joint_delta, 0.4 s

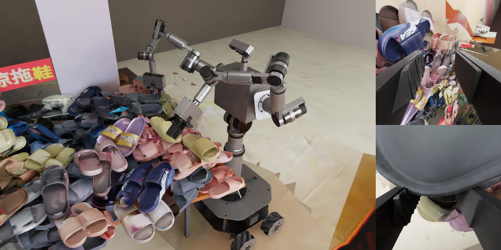R joints 43 5 -35 -113 109 88 11, 263 -478 242, -7 -5 -100, 58 -81 0, 48. L joints -76 61 -138 98 -107 -67 -6, 550 214 452, 75 6 -66, 63 25 74, 40. Camera 1066 1092 1197, -46 -68 -56, -83 56 0

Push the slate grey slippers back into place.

R531525451505511475513499 L504506500503504501494500
